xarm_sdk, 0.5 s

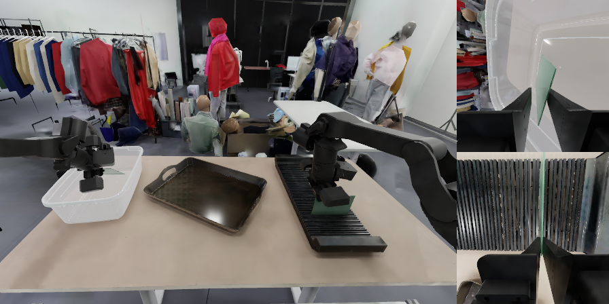R 433 -289 95, 3 -17 -99, -100 -2 -2, 1. L 593 446 92, 71 7 -70, -67 -23 -71, 19. Camera -17 9 495, 88 -3 -48, -2 -100 3
right.set_servo_cartesian([432.5, -288.7, 95.4, -178.6, -9.5, -89.4])
right.set_gripper_position(6)
left.set_servo_cartesian([593.0, 446.2, 91.7, -134.7, -6.4, -77.8])
left.set_gripper_position(193)

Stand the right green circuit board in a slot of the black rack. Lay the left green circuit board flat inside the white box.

right.set_gripper_position(0)
left.set_servo_cartesian([592.3, 446.1, 82.7, -134.9, -6.3, -77.7])
left.set_gripper_position(569)
